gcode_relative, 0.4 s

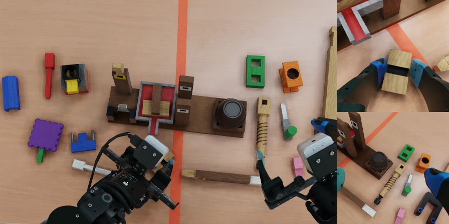R 219 -178 194, 79 40 -47, 50 -86 11, 92. L 222 22 17, 60 -48 -64, -61 -79 3, 28. Camera 44 4 914, 29 1 -96, 3 -100 0

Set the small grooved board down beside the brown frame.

T2 G91 G1 X0.8 Y1.3 Z-3.0 A0.1 B0.0 C-0.1 S0.0
